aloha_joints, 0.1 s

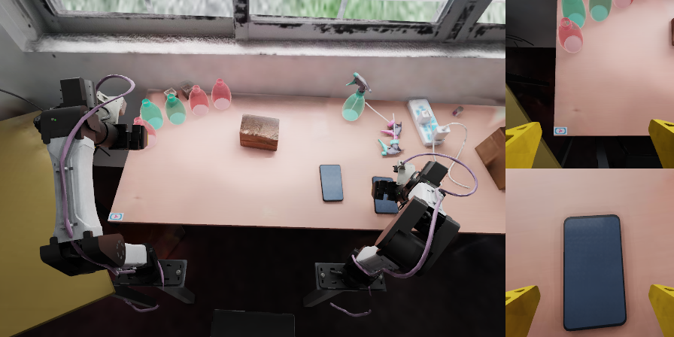R joints -39 82 44 -26 -15 -30, 269 -477 67, 48 -7 -87, -11 -99 2, 94. L joints 13 78 98 -81 6 10, 284 354 314, 50 0 -87, 1 -100 1, 94. Camera -169 8 943, 51 -1 -86, 2 -100 2
[0.222, 1.356, 1.711, -1.416, 0.111, 0.176, 1.00, -0.688, 1.432, 0.761, -0.448, -0.258, -0.528, 1.00]

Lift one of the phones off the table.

[0.222, 1.356, 1.711, -1.416, 0.111, 0.176, 1.00, -0.703, 1.464, 0.738, -0.405, -0.286, -0.551, 1.00]
